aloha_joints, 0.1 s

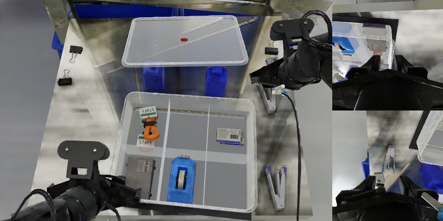R joints 13 103 -78 -7 48 11, 420 -218 102, 40 2 -92, -10 99 -2, 47. L joints -64 66 -38 33 50 -79, 187 132 103, 54 -10 -84, 5 99 -9, 28. Camera 7 -14 705, 49 6 -87, 4 -100 -5
[-1.111, 1.159, -0.663, 0.573, 0.871, -1.387, 0.37, 0.233, 1.793, -1.361, -0.119, 0.837, 0.198, 0.62]

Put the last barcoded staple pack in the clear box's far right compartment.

[-1.112, 1.210, -0.666, 0.651, 0.895, -1.397, 0.36, 0.125, 2.051, -1.800, 0.024, 1.014, -0.097, 0.63]
